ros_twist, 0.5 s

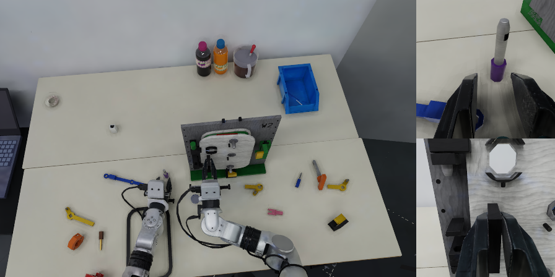R 414 11 176, 99 -3 14, -3 -100 0, 10. L 427 164 19, 91 -15 -38, -16 -99 0, 30. Camera 79 22 1017, 44 -2 -90, -8 -100 -2

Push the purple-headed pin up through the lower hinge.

right_twist: {linear: {x: 0.000, y: 0.000, z: 0.000}, angular: {x: 0.00, y: 0.00, z: 0.00}}
right_gripper: {position: 0.000}
left_twist: {linear: {x: 0.021, y: -0.002, z: -0.008}, angular: {x: 0.00, y: 0.00, z: 0.00}}
left_gripper: {position: 0.031}
